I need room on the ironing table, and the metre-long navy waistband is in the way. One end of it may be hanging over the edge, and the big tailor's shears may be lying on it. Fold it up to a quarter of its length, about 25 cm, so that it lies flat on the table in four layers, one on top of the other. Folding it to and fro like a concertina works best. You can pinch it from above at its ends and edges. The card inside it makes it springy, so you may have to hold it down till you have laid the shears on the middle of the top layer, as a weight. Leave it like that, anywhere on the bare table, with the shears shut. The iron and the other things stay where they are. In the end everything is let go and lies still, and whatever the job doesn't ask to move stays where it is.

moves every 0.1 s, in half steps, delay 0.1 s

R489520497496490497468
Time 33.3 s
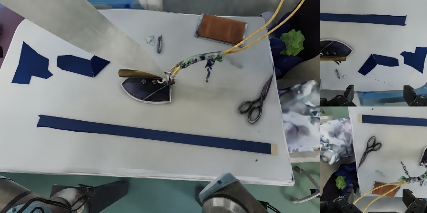C571 R589578291504588547400500508087 L408578306506588547400502510088

R478540491495480496468
R459572485489464492468
R444598479486452489490
R427626472482438487480
R416648469480426483494
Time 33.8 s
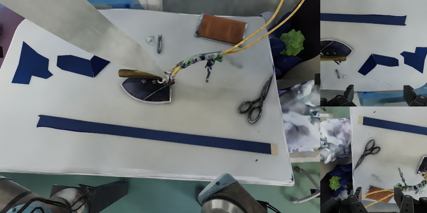C571 R585585289501590544400503496058 L408578306506588547400502510088

R407662464477420482500
R405672463477414481500
R401676461477412481500
R401678461476412479500
R400678459474412480500
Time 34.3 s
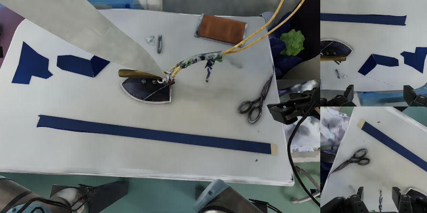C571 R569611284493595530413510451055 L408578306506588547400502510088

R400678459474412480500
R400678459474412480500
R402678458474412480500
R406680461475412481500
R410682461475412481500
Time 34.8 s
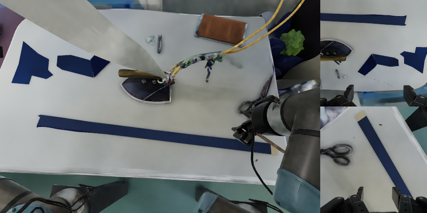C571 R556635279493599515442508419055 L408578306506588547400502510088

R422686466478424484500
R433690469481436485500
R447678476486450489500
R460664478488460490500
R471632483492472493500
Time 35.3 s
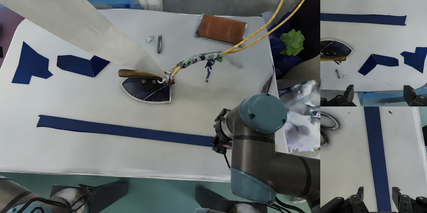C571 R545663275497600503476502403055 L408578306506588547400502510088

R479606486495478494500
R488570490496486497500
R492544493499492498500
R495524496
R498512496
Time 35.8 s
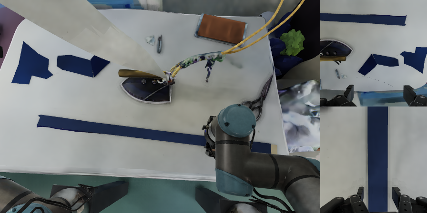C571 R541678273500600500487500401055 L408578306506588547400502510088

R499506498
hold
hold
hold
hold
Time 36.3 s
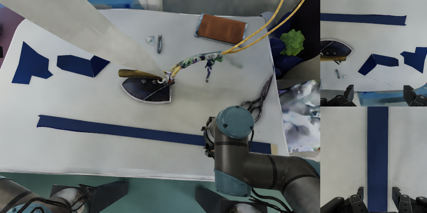C571 R541679273500600500487500401055 L408578306506588547400502510088

hold
R500508500
R500516500497500499500
R500518500
R500518500
R500516500
R500514500
R500510500
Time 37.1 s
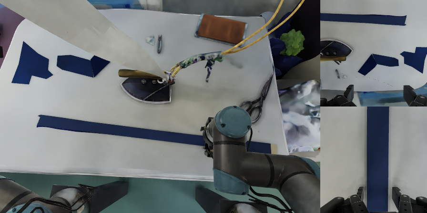C571 R541681273500600499488499401055 L408578306506588547400502510088

R500506500
hold
hold
R500500500500500500460
R500500500500500500460
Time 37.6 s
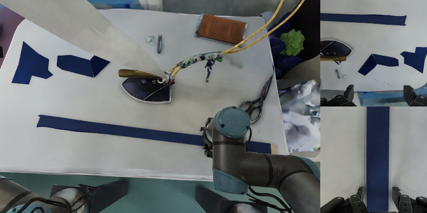C571 R541682273500600499488499401055 L408578306506588547400502510088

R500500500500500500460
hold
R500500500500500500460
R500500500500500500460
R500500500500500500460
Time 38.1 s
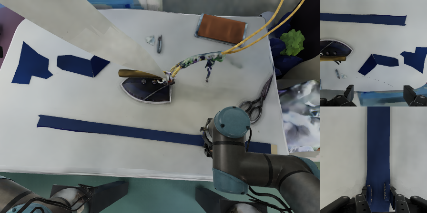C571 R541682273500600499487499401042 L408578306506588547400502510088

R500500500500500500460
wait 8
R489476501502500508490
R479452504503500519490
R461412507506500533490
R447376511508500546490
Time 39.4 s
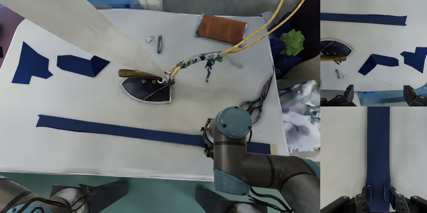C571 R540679273496600499488499401042 L408578306506588547400502510088

R430342513510500558490
R419316512511500569490
R406302514511500573490
R397294514512500575490
R389292516512500577490
